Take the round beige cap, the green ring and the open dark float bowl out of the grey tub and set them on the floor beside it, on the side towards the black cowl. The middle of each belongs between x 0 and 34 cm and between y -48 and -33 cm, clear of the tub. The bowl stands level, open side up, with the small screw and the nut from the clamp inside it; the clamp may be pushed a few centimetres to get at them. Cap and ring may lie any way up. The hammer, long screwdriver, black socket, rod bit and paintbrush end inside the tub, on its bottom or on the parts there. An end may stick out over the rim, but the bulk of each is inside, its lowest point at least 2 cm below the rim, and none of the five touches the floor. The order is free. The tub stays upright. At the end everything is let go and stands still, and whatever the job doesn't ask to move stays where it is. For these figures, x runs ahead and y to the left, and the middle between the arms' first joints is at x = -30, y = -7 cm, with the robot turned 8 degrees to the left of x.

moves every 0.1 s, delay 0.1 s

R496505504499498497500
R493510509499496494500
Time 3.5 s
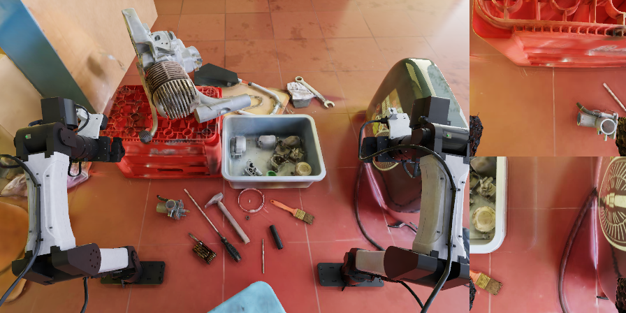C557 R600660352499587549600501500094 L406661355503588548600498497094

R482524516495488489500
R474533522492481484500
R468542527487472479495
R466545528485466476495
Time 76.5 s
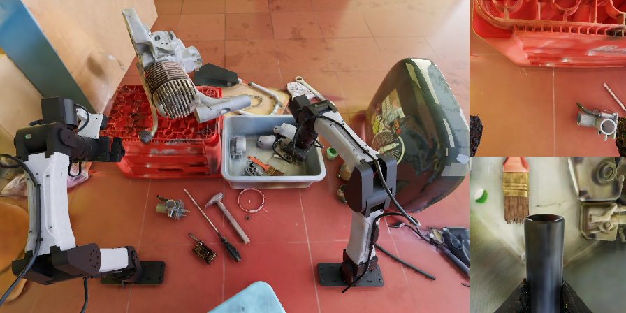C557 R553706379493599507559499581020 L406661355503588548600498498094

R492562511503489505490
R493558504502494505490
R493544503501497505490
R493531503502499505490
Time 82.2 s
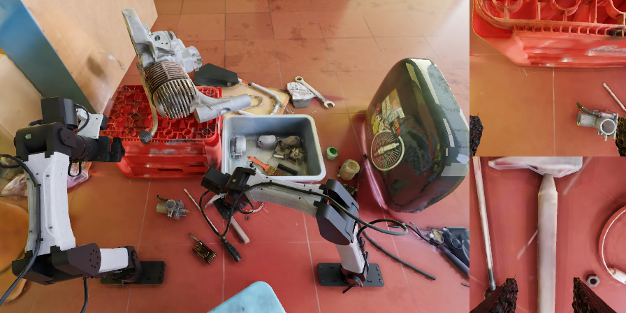C557 R492718332486598511581505558039 L406661355503588548600497498094

R501518499501500495500
R502511499501500497500
R501504501
hold
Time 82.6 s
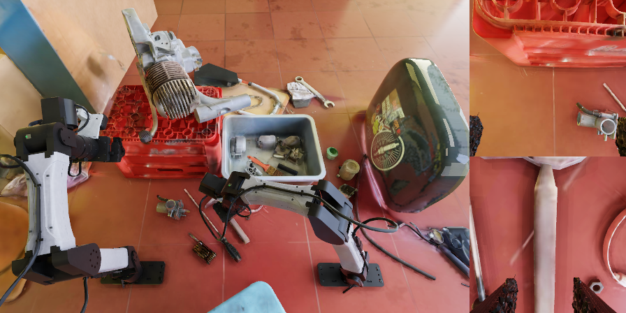C557 R492723331491599512581501558039 L406661355503588548600497498094

hold
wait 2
R497506501
R495513503500500501500
R493523505
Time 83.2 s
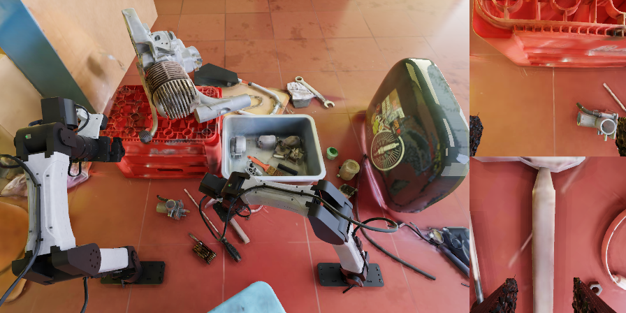C557 R492724332490599513581500558039 L406661355503588548600497498094

R494530505
R495530505
R497527505
R497519505
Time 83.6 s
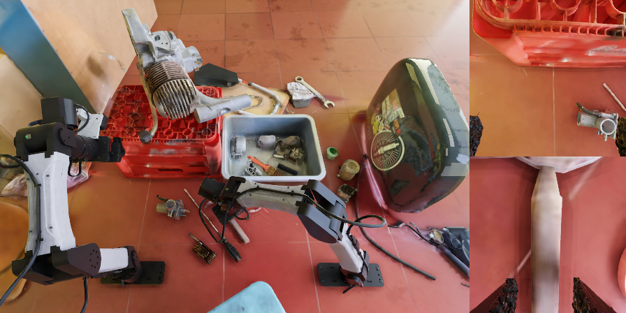C557 R491733333492599512581500558039 L406661355503588548600497498094

R498514504500500501500
R498508504
R500505503
R501503503
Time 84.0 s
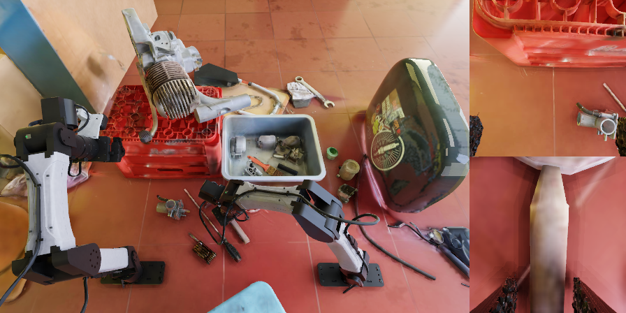C557 R490736333491599513581500558039 L406661355503588548600497498094

R502502502
R502502502
R502502502
R502502501499500499461
R501502500499500499461
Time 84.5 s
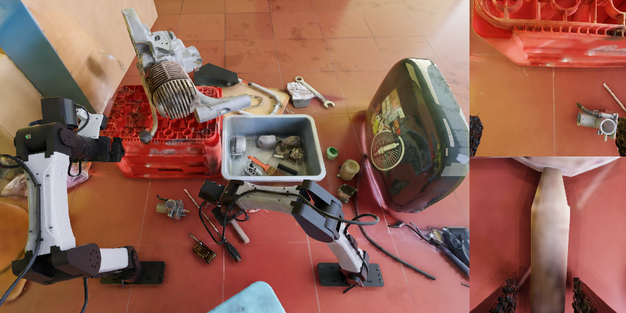C557 R490736333490599513581500558029 L406661355503588548600497498094

R501502500499500499482
R501502500499500500481
R501502500499500500481
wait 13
R504493499499498497490
R507484497499496496490
R507464496501490495490
R507444493502484494490
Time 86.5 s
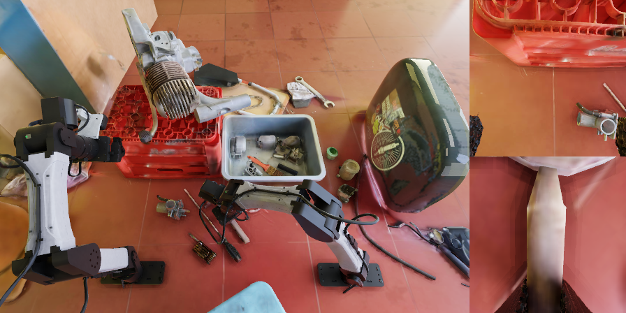C557 R491736333492599512580499560020 L406661355503588548600497498094

R506422494505477495490
R503404498508472499490
R510395508510470501490
R519389517511469503490
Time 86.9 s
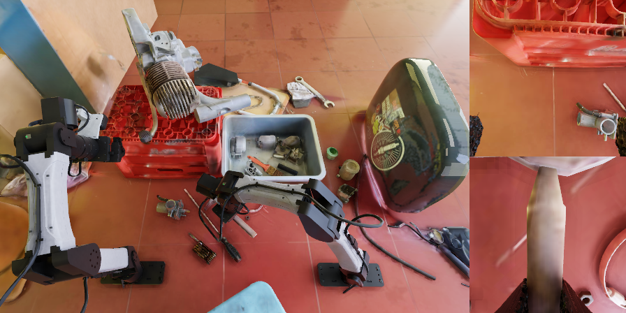C557 R493725332497600509567495574020 L406661355503588548600497498094

R530397531511472504490
R541409543511476504490
R547428552510481503490
R546440554509484503490
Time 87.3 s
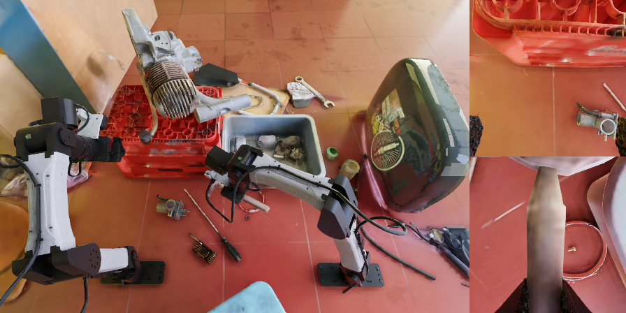C557 R500704343493599513548492587020 L406661355503588548600497498094

R540452556508487505490
R535458558507490506490
R528473560506495507490
R522489561504498507490
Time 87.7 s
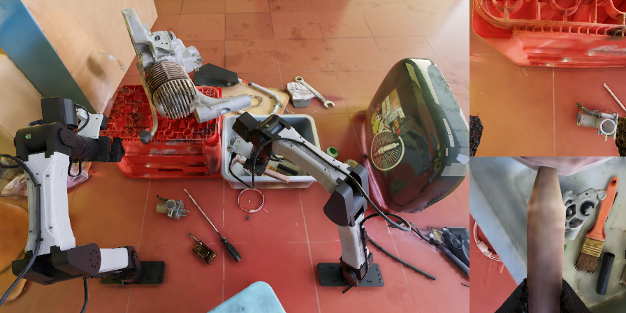C557 R517696364493598516543489589020 L406661355503588548600497498094

R516513555501503507490
R511526552500507508490
R504534542500511510490
R498539537502513511490
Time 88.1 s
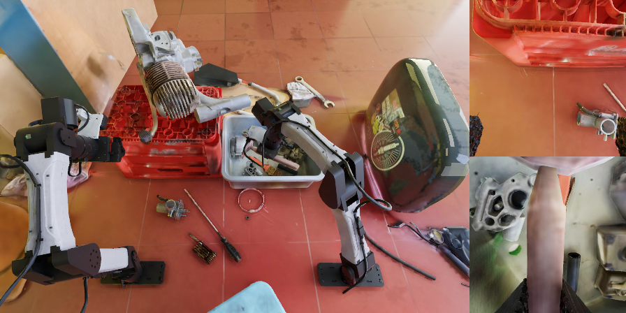C557 R528707381494599510550494586020 L406661355503588548600497498094

R495541524502512510490
R492541517502512509490
R489528513503509508490
R488515512505507508490
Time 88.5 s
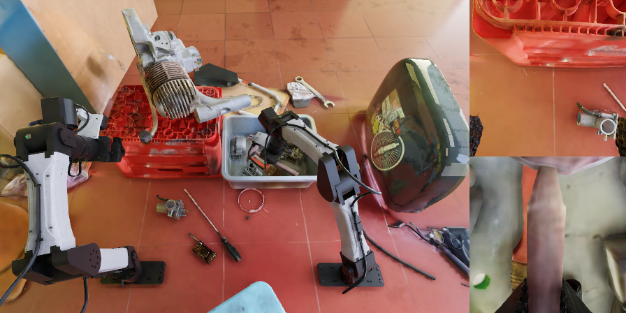C557 R533727385493600505560501580020 L406661355503588548600497498094

R487502511506504507490
R488495509506503506490
R489494507505502505490
R489494506505502505490
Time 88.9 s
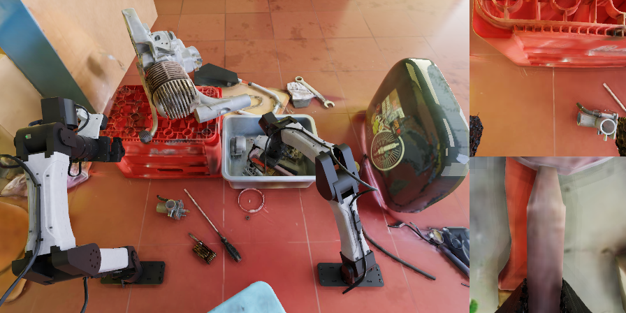C557 R532732386491600505562502578020 L406661355503588548600497498094

R489493506504502505490
R489493506504502504490
R489493506504502504490
R489493507504502504490
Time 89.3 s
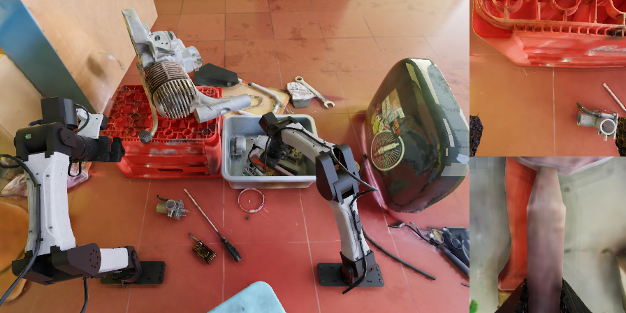C557 R532732386491599505563502578020 L406661355503588548600497498094

R490493506504501504490
R489493506504501504490
R489493506504501504490
R491494507504501504490
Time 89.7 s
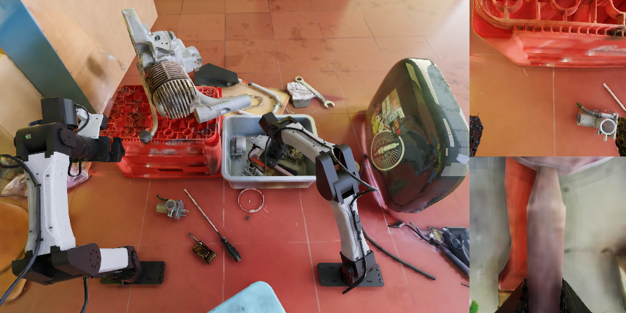C557 R532732386491599505564502577020 L406661355503588548600497498094

R491494507504501504490
R491493506504500504490
R493494505504500503490
R495494503503500502490
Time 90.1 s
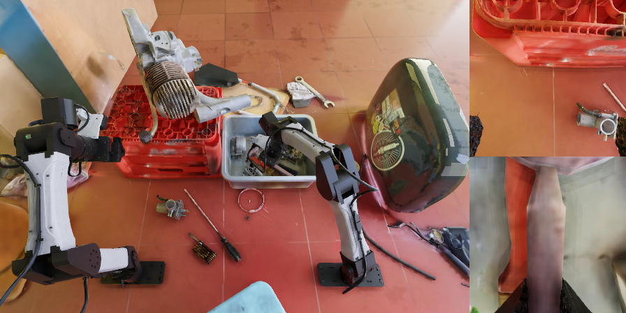C557 R532732387489599507564502577020 L406661355503588548600497498094

R496494503503500502490
R496494503
R496494503
R496494502
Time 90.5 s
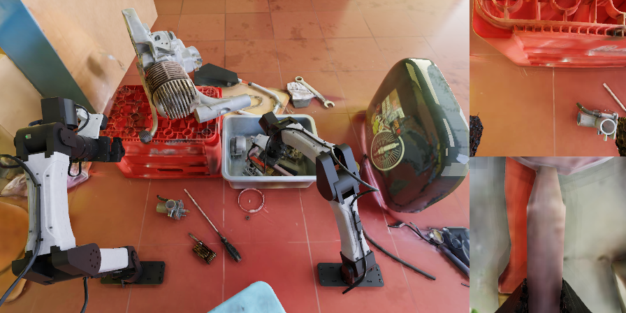C557 R531732387489599508565502576020 L406661355503588548600497498094

R498495501
R499495499
R499495499
R499495499
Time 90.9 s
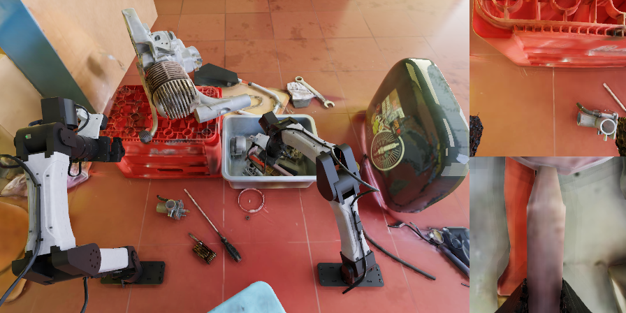C557 R531732388487599509565501576020 L406661355503588548600497498094

R499495499
R499496499
R499496499
R499495499
R499495499
R500496499
R500496499
R500496499
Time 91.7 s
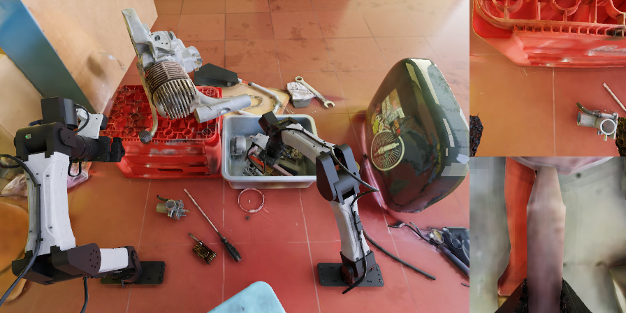C557 R530732388487599509564501576020 L406661355503588548600497498094

R501496499
R501496499
R502496500
R502496500
R502497500
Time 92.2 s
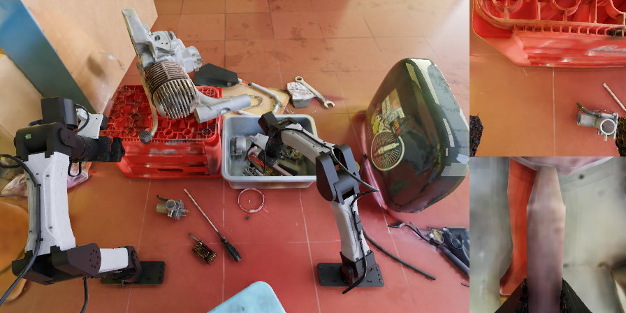C557 R530732388487599509564501577020 L406661355503588548600497498094

R501497501
R501497501
hold
hold
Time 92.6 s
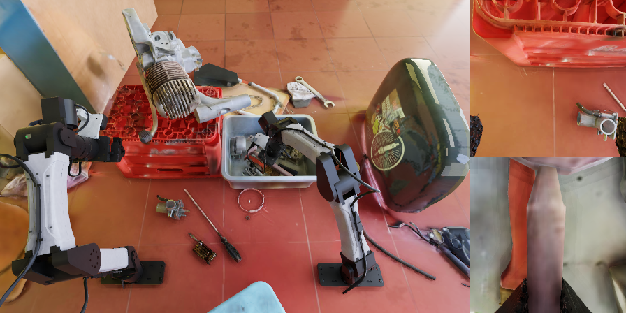C557 R530731388487599510564501577020 L406661355503588548600497498094

hold
R501500501500500500514
R501500502500500500510
R501500502500500500508
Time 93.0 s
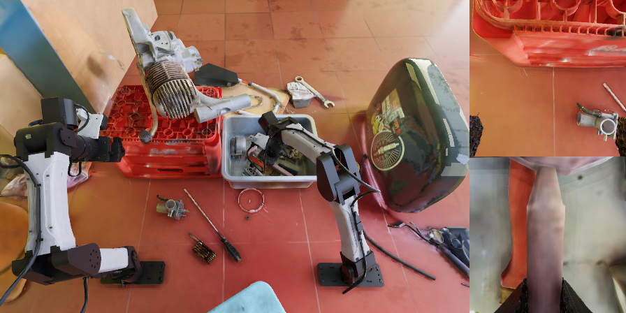C557 R530731388487599510564501577025 L406661355503588548600497498094

R502503500
R503508497
R502509496497500498500
R505500492495500497500
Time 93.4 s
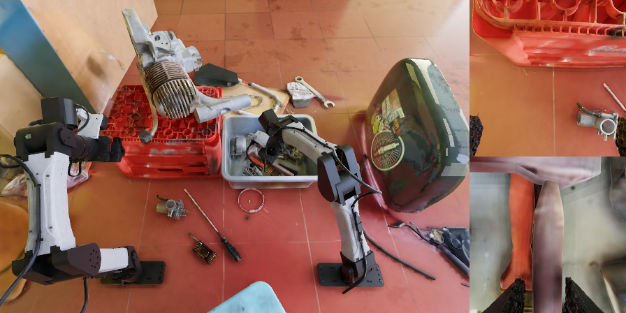C557 R529729389486598512564500577029 L406661355503588548600497498094

R507490488494500496500
R507469487494501496500
R506451485494502496500
R499436477496504497500
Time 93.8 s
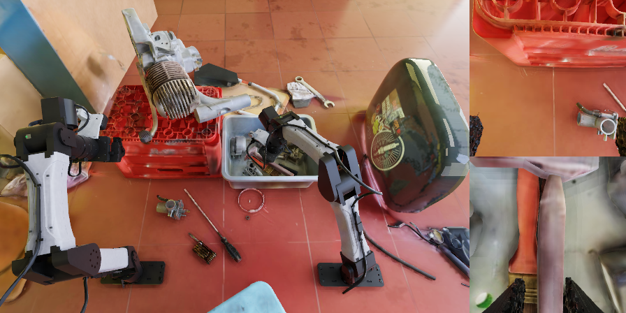C557 R530723388487599510564501577029 L406661355503588548600497498094

R493431465497507497500
R484444443497508497500
R475454430498508497500
R472472421498509497506
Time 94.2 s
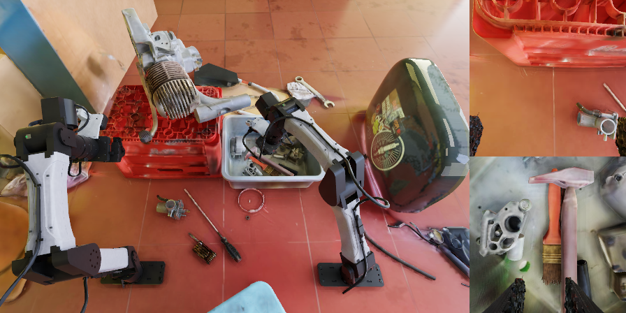C557 R524701380484598512567502574029 L406661355503588548600497498094

R474489420497511496506
R477504421496513494506
R476510424497514494500
R474510426499514495500
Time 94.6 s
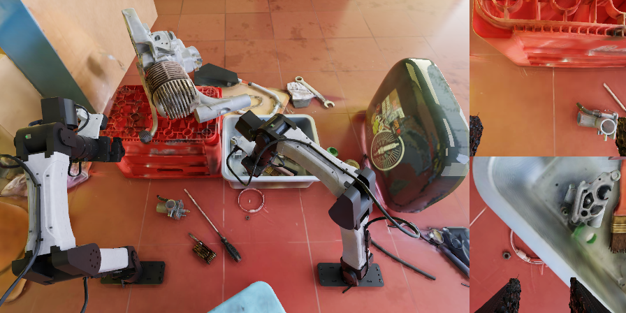C557 R512693352485598509569504572036 L406661355503588548600497498094

R473508427501514496500
R470512431502513498505
R468518433503513499505
R467536442503512500500
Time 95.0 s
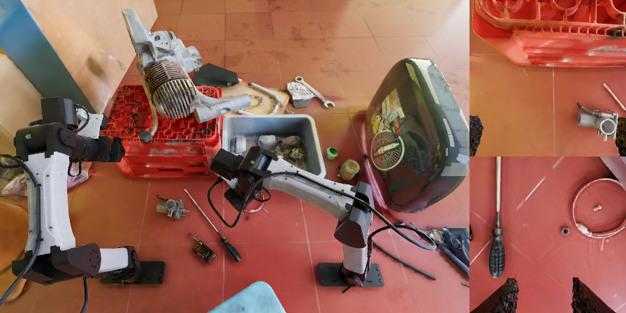C557 R500695325488599506573504568039 L406661355503588548600497498094

R465550449503511501500
R472564469503509500500
R476572485504508499500
R487569500504507496500
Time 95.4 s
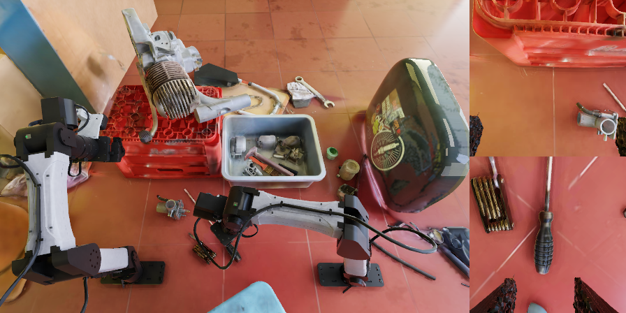C557 R492705306488599506575506565041 L406661355503588548600497498094

R495560506504505495500
R497540506504503496500
R498526506504502497500
R499521505504502497500
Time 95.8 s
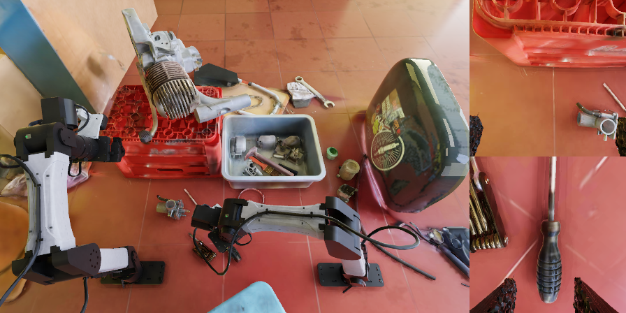C557 R490717306490599506578505562041 L406661355503588548600497498094

R502521505504501496500
R503521505504501495500
R504521504504501495500
R505519503503501495500
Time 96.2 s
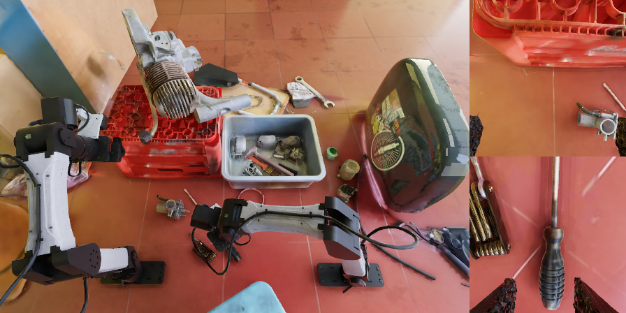C557 R489719307489599507578504562041 L406661355503588548600497498094

R504513501502501496500
R501505501
hold
hold
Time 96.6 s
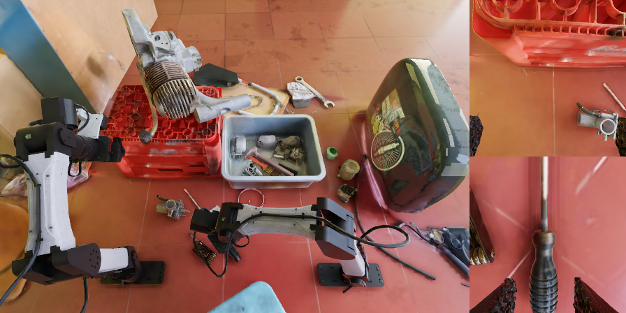C557 R490723307493599509579500561041 L406661355503588548600497498094

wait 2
R497506500500500501500
R494513501500500502500
R493523502
R495530502
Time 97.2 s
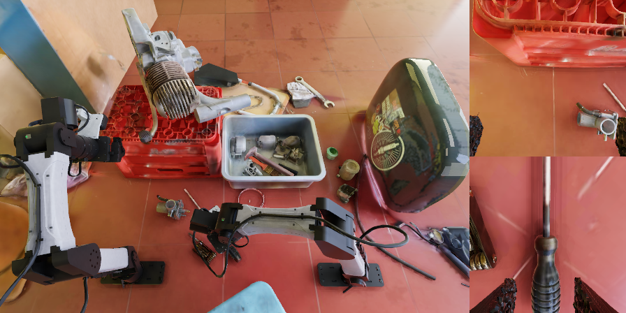C557 R489724308492599510579500561041 L406661355503588548600497498094

R497530502
R498527502
R498519502499499501500
R498514502
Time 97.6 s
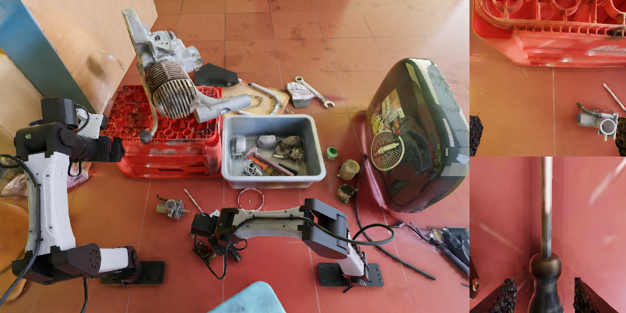C557 R489734308493599510579499561041 L406661355503588548600497498094

R499508502
R501505502499500500500
R502503501
R502503501
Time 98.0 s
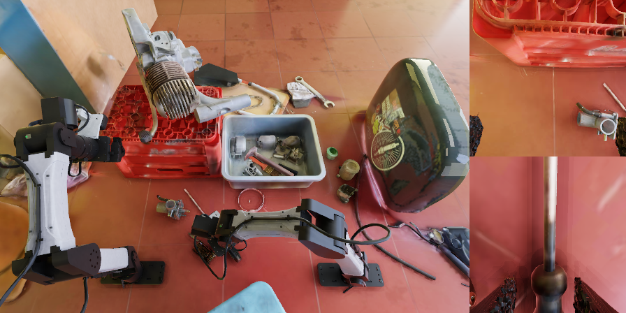C557 R488736308492599510579500561041 L406661355503588548600497498094

R502503501
R502503501
R502503501499499499460
R502502500499499499460
R501501499499499499476
R501501499499499499476
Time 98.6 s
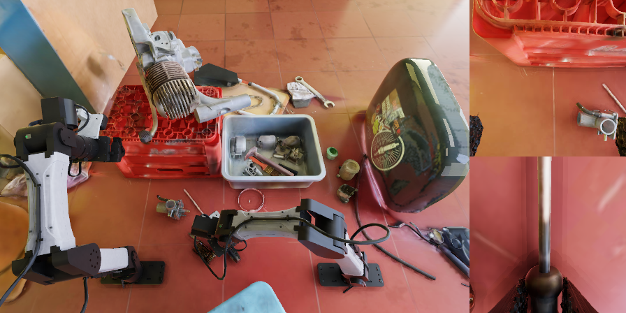C557 R488736308492599510579500561025 L406661355503588548600497498094

R501501499499499500476
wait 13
R506493500500499498490
R511484500500498497490
R523467502500494498490
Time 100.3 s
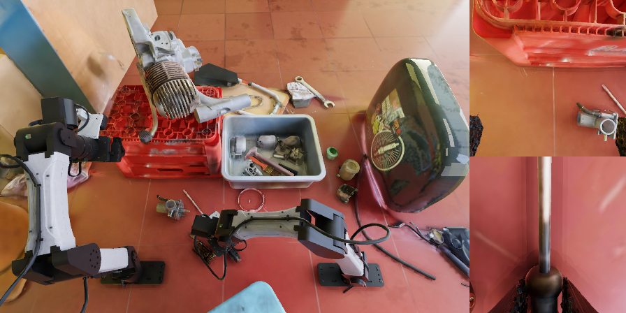C557 R488736308492599510578500562025 L406661355503588548600497498094

R536451504501491498490
R552436507501488499490
R556426509502486501490
R560427513503485503490
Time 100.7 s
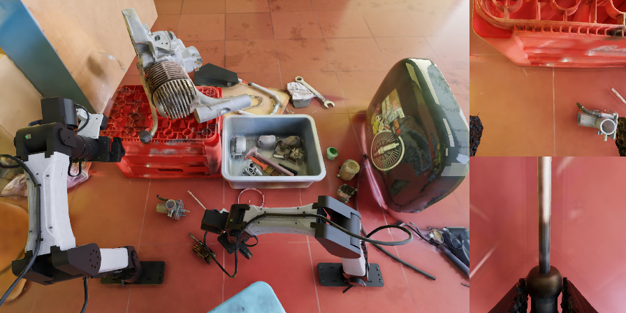C557 R499728309495600508573498568025 L406661355503588548600497498094

R564434514503484502490
R568442516502483500490
R568447517502483500490
R567450521502482500490
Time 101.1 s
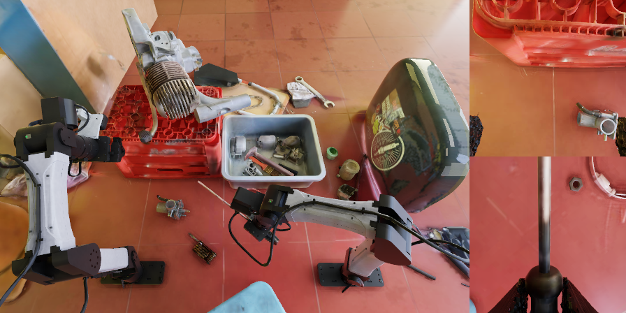C557 R518710315490599509564499577025 L406661355503588548600497498094

R566452523502482500490
R561456531502482501490
R556458536502483501490
R544460548503485503490
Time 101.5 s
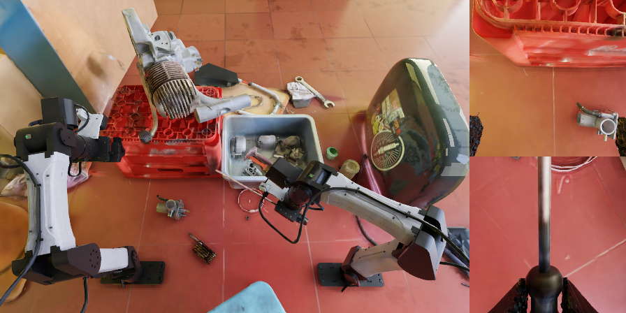C557 R539700326491599508556498583025 L406661355503588548600497498094

R533459557505486505490
R520468565505488505490
R511478570504490504490
R500489573504494505490
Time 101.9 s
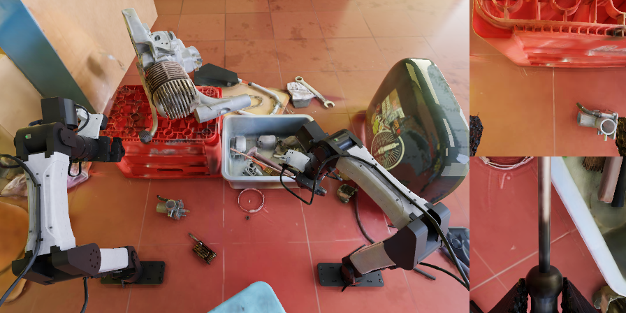C557 R552693347488599510551498586025 L406661355503588548600497498094

R493494575505497506490
R487507572507500507490
R483517572509503509490
R484531560510505510490
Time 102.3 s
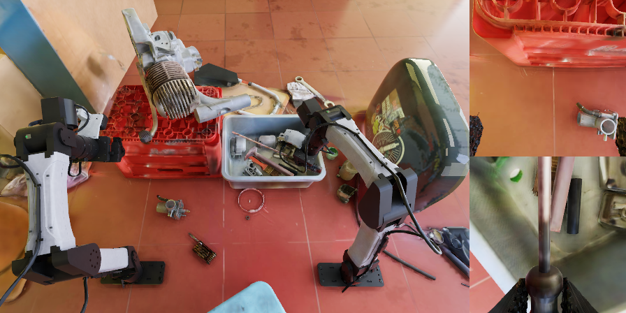C557 R553699369486599507551501586025 L406661355503588548600497498094

R484540553511507511490
R488542539510507510490
R490545528508507508490
R492534520506506507490
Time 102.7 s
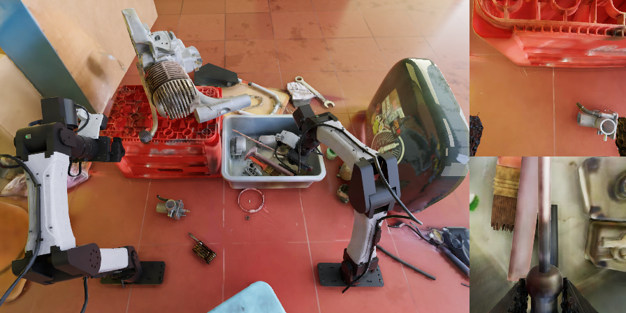C557 R552717379482598509554502584025 L406661355503588548600497498094

R492522517506505506490
R493508516506505505490
R493501514506504505490
R494496512505504504490
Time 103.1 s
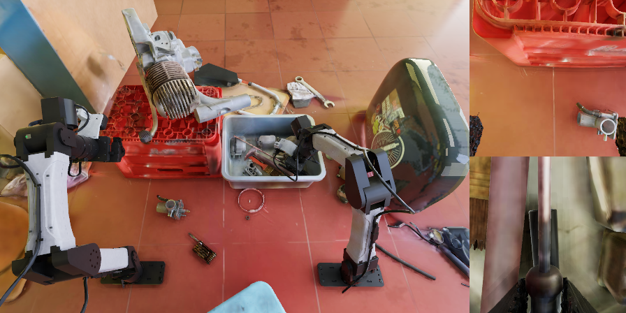C557 R552729380481598510556502583025 L406661355503588548600497498094

R495493510504503504490
R495492509503503503490
R495492509503503503490
R495492509503503503490
R495492509503503503490
R495492509503503503490
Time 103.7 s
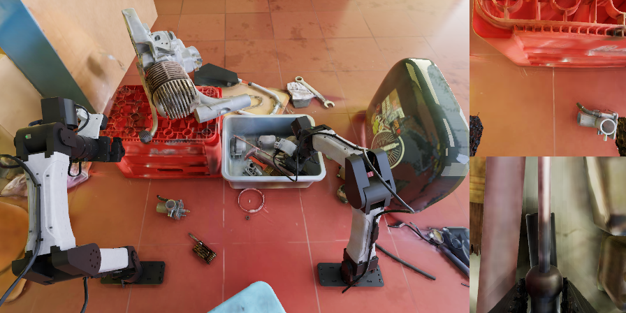C557 R552729380480598511556502583025 L406661355503588548600497498094

R495493509503502503490
R495493508503501503490
R495493508504500502490
R496494507503500502490
